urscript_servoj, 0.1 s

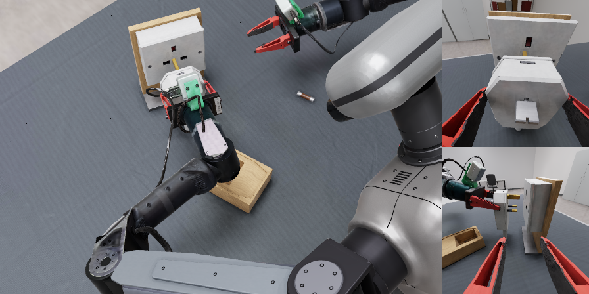R joints 16 128 -81 100 -18 -123, 508 -138 183, 39 91 -14, 92 -39 -1, 41. L joints -13 149 -57 101 70 -84, 520 60 171, 88 -37 -30, -38 -92 2, 87. Camera -28 461 1132, 36 -33 -87, -68 -73 0
servoj([0.2795, 2.2314, -1.4055, 1.7463, -0.3183, -2.1430]) # right
rq_move(148) # right
servoj([-0.2318, 2.5924, -0.9928, 1.7639, 1.2156, -1.4730]) # left
rq_move(31) # left

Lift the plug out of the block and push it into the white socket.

servoj([-0.2330, 2.5985, -0.9945, 1.7892, 1.2102, -1.4718]) # left
rq_move(136) # left
